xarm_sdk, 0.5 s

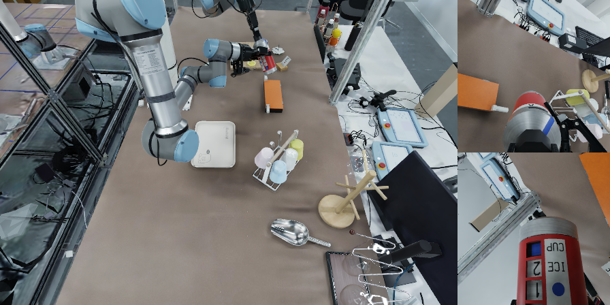R 531 -81 341, 81 46 -36, -57 50 -65, 68. L 484 -39 421, 41 -49 -77, 6 -83 56, 38. Camera 413 -1138 1000, -3 58 -81, 100 6 0
right.set_servo_cartesian([530.9, -80.6, 340.9, -119.0, 42.0, -81.1])
right.set_gripper_position(659)
left.set_servo_cartesian([483.5, -38.5, 420.8, 144.2, -18.3, 16.8])
left.set_gripper_position(369)

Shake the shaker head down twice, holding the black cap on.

right.set_servo_cartesian([516.3, -66.2, 334.0, -154.1, 61.7, -109.4])
right.set_gripper_position(271)
left.set_servo_cartesian([498.8, -53.3, 433.8, 169.5, -3.9, 12.0])
left.set_gripper_position(0)
